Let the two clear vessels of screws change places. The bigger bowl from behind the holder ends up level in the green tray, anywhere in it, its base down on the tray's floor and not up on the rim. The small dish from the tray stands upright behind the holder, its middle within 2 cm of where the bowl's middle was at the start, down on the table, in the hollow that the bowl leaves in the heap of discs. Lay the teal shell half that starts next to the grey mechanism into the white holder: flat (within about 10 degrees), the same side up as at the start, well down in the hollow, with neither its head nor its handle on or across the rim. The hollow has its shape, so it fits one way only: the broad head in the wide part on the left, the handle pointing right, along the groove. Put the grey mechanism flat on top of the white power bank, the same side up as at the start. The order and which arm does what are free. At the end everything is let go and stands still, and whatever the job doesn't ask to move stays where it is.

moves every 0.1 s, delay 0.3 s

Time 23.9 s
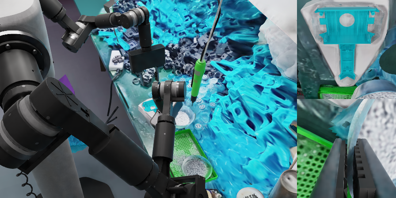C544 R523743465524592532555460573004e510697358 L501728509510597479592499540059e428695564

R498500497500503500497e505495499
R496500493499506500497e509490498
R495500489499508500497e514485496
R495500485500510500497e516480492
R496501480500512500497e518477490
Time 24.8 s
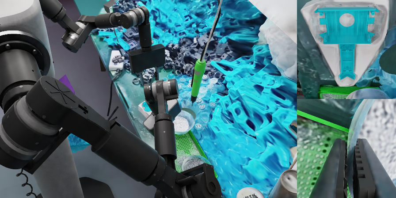C544 R520744458529592527570461559004e517688355 L501728509510597479592499540059e428695564

R501502475499510499497e511479492
R502501481500508499497e508484493
R502500488500504499497e505490495
R501500495e502496498
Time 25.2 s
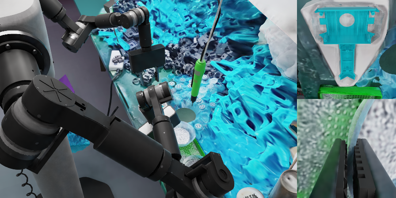C544 R519745446534592520580461546004e523679351 L501728509510597479592499540059e428695564

hold
hold
hold
hold
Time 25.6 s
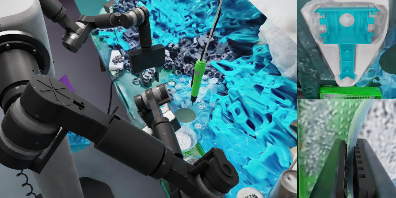C544 R519746442536592518582460542004e525675349 L501728509510597479592499540059e428695564

R500506500
R500512500
R500514499
R500515499e502497503
R500515499e504495504
R502509499
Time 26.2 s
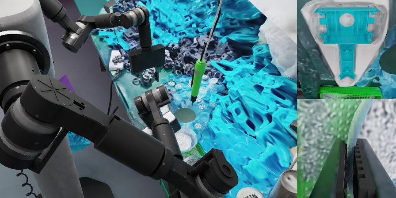C544 R520748443536591519582459541004e525676349 L501728509510597479592499540059e428695564

R499505499
R500504500
R500503500500501500514e503495503
R500501500500501500512e504494504
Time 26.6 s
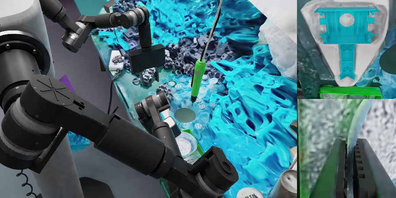C544 R520753441536592518582460541004e525675349 L501728509510597479592499540059e428695564

R500500500500500500505
hold
hold
hold
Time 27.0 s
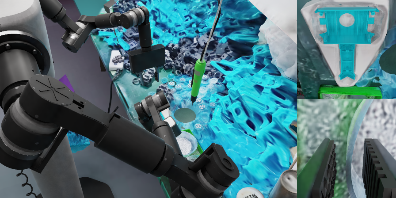C544 R520753442536591518582459540016e526674350 L501728509510597479592499540060e428695564

R496490498500500500504
R492480496
R494470497500508500500
R498464499500516500500e510485522
R499477503501510500500e508488517
R501491504
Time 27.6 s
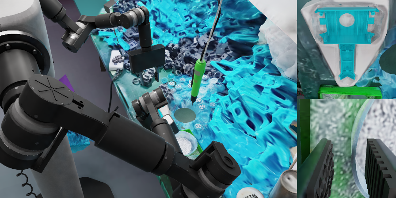C544 R518749440536592516583460538019e527672351 L501728509510597479592499540060e428695564

hold
hold
hold
R500501498500501499500e501498501
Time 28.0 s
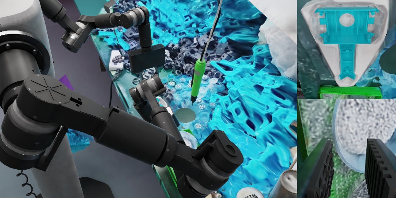C544 R518740442538591513587460528019e529668356 L501728509510597479592499540060e428695564

R500503492500504498500e504491502
R502505483500508497500e508483503
R506506475500510496500e510475503
R510506470500512494500e511471503
R514504467500513493500e511469504
R515502468500511493500e509470503
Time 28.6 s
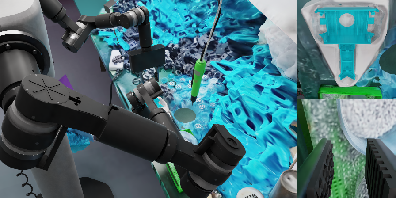C544 R518743436542590509588457519019e531664356 L501728509510597479592499540060e428695564

R515501472500509494500e507475502
R510500482500505496500e504484501
R505499493e502493500
hold
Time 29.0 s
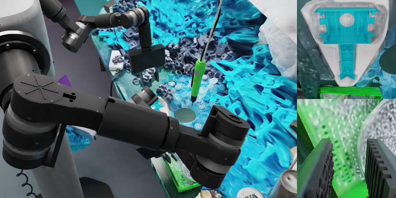C544 R523744422550586501586450502019e535653357 L501728509510597479592499540060e428695564

hold
hold
hold
R503505502
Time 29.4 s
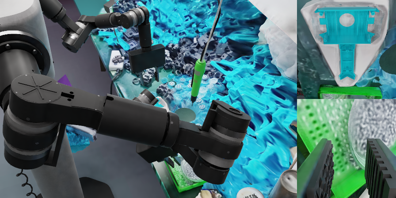C544 R525744419553585500585447500019e536650357 L501728509510597479592499540060e428695564

R506510503
R508511503
R507512502e501497506
R505509501e502494507
R506507501
R507510501
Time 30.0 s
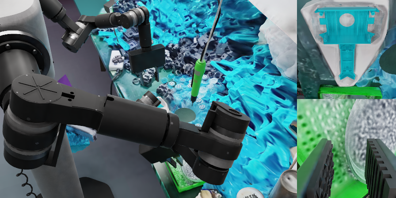C544 R527748421553585500585447500019e535651357 L501728509510597479592499540060e428695564

R507512500
R505509499
R503506499500500500495e501495504
R502505499500500500495e502493506
